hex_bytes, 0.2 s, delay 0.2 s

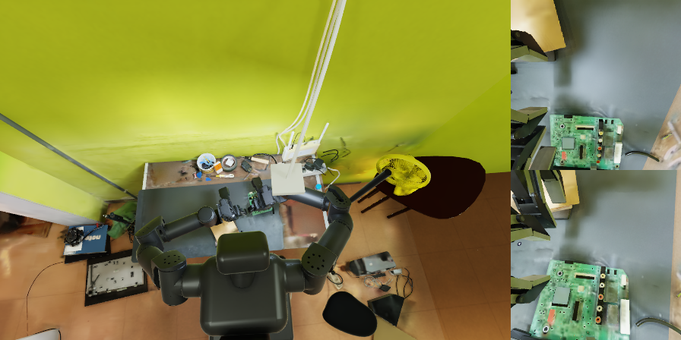R 3 1276 317, -30 95 -11, 90 32 31, 49. L -83 1286 291, 25 96 8, 91 -27 31, 63. Camera 1352, 1 92 40, 100 -1 0

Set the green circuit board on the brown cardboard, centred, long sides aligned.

82A8727D182582282989483D87281A7E77F7813682
